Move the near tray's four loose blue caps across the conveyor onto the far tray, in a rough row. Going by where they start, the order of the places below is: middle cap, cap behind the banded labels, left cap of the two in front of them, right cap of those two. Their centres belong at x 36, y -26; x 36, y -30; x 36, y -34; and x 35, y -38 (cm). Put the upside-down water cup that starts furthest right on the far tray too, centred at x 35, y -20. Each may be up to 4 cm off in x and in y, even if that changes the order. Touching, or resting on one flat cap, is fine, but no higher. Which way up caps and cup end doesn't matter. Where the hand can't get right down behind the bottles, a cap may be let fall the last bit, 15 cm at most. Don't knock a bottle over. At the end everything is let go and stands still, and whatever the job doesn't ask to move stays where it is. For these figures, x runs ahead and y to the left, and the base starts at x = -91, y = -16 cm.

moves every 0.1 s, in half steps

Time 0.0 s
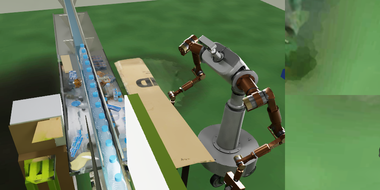C535 R562946773489599499462496592084e636827804 L658943563487599495461499592084e733820588

R498486506502496507500 L496488499499508504500 B500500498
R488470502500494515500 L495480507497516507500
R490438513503488525500 L492450503491536518500
R487408521503482536500 L487424501488552525500
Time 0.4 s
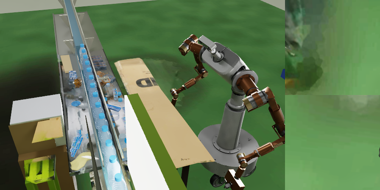C535 R561937777476597500456489589084e643821808 L655934563476597494480501598084e739814584

R489380528503474542500 L485396500484568530500e579414419
R488358532503470546500 L478374500479580537500
R488350532503468546500 L483366504479582537500
R489348532505466543500 L486364508478582534500
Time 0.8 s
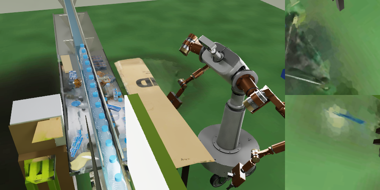C535 R559908784446584494444470577084e659799823 L648907562448586501535520592084e753793562

R489348534502464539500 L488366508479582532500
R491348535499464536500 L490368509481582531500
R489348534498462532500 L489372511482580529500
R486348531495462528500 L490376513484580530500
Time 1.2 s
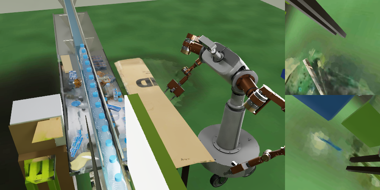C535 R557877791431569477434454560084e660770843 L644878563436573525572545552084e752770532

R484346524491458522500 L486384518486578529500
R483346517491456518500 L484390519487576527500
R480346503487452512500 L482398525489576528500
R477346493484448509500 L481404527490576526500
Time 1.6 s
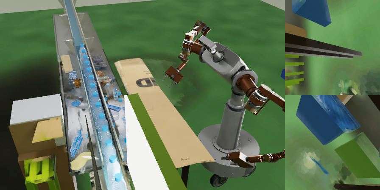C535 R553844796435557450424449540084e640736863 L639854568444563554576565503084e736750505

R470350478483444504500 L476410529490574526500
R464354466483442500500e301332531 L473414530492572527500
R456362453486436499500e286348504 L472420528492572527500
R451372444488434498500 L472426528490572526500
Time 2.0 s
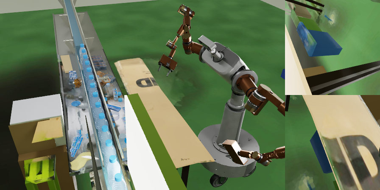C535 R543814790463550421414450509084e602703868 L632836575467559574551577461084e708736487

R453390434489436496500 L468430526488572525500e362448451
R456406431491440495500 L465430525487572527500e359446465
R462418427497442492500 L460434519484574530500
R467426425499444491500 L460436519481574531500
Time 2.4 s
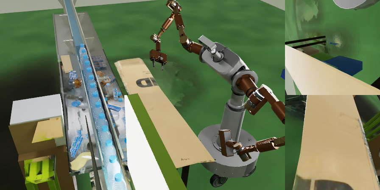C535 R533794775503547412415454473084e572689860 L624821580496563577505577437084e676721481

R473432425504446491500 L456438519478574534500
R479438427506448490500 L454442519475572535500
R482442431512454492500 L449446521475574537500
R485444434517458494500 L446448524473576541500
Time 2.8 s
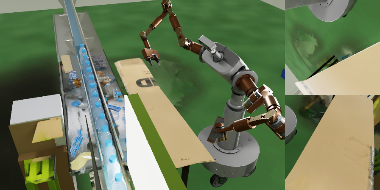C535 R528783762533550420426461445084e555688854 L615809585514576564456562436084e648701487

R483442440522462500495 L443452529474578546500
R482442441524466505495 L439454534475580546500
R485438440523470513492 L437456546477582547500
R488436442523474518493 L437458553478582550500
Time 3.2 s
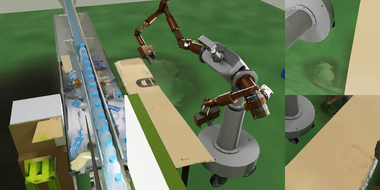C535 R522768747548566442446471421075e541684843 L602797595514592536406524477084e624679510

R498434439521472523491 L435460561478584550495
R509434433519470529493 L435460567479584550495
R525436424517464534492 L437460574478584550492
R538438418515458538493 L435460578479584550493
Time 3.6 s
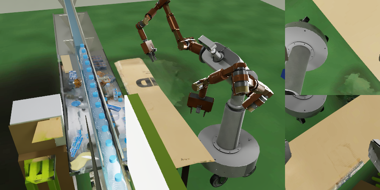C535 R524754731542583463474472408064e538670827 L589789611495598518409488539076e614664536

R546446421516456541491 L435460580476584551491
R549454425518456541493e552394372 L434458582474584550493
R543466439516462536500e562410385 L436456582470582549491
R536476452514470531500 L437456585470578549492e530450632
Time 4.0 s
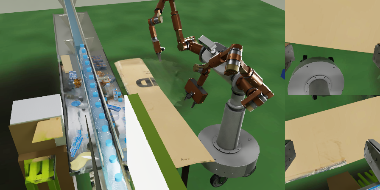C535 R533745717526595481506479403057e546653806 L577781626471595511451475584066e614654559

R527484470509480521500 L444460577472568543491e537460620
R517492483508488514500 L450464566475558537493
R509496495504496506500e525484480 L460470553478544530500
R503500503e518490492 L466476543482534525500
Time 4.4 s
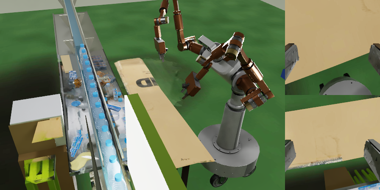C535 R536743712517598488519485403057e551647797 L568774642451586512499485599058e620647580

R502500505 L475484527489522517500
R503500503 L483488515492512510500
R505500504 L488492504496504505500
R505500504 L492496499
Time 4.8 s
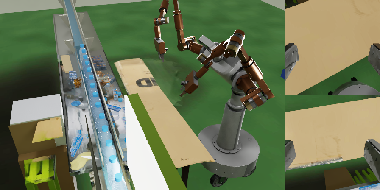C535 R536744712518598488518485403057e552647796 L565772646446583514513492599058e623647586

R501500503 L493496495
L493496495
L493496497
L493496497
L495498496
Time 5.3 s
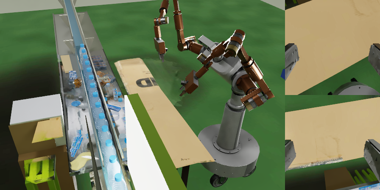C535 R536744712518598488518485403057e552647796 L565772646445583514513492599058e622646587

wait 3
B503497501
B507494502
B511490502
B514488502
B515487502
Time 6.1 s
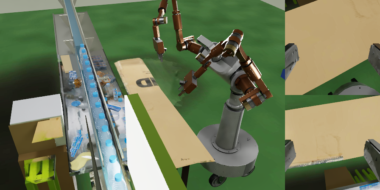C535 R533744713518598488519485403057e549647797 L562772647445583513513492599058e620646587

B515487502
B515487502
B515487502
B515487502
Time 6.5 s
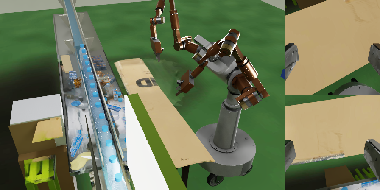C535 R528744714518598488519485403057e544647798 L558772648445583513512492599058e616646589

B515487502
B515487503
B515487503
B515487502
